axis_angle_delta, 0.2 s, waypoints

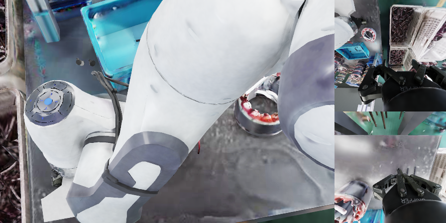R 290 108 22, -2 2 -100, 8 100 1, 3. L 348 353 394, 47 0 -88, 2 100 1, 88. Camera -1 4 856, 44 -8 -89, -25 -97 -3

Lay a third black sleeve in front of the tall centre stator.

right position: 0.4 0.2 4.0; rotation: -0.34 -0.72 0.61 1.4; gripper: 2.4
